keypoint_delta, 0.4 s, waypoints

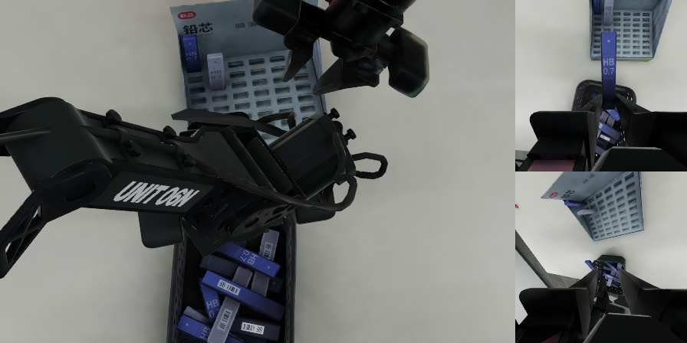R 55 635 381, -44 88 -15, 89 42 -19, 32. L -17 713 273, -5 92 38, 99 -2 16, 18. Camera 838, 1 92 40, 100 -1 0

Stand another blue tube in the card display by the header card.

R478502515500493464510494464 L504507491474479536508473549
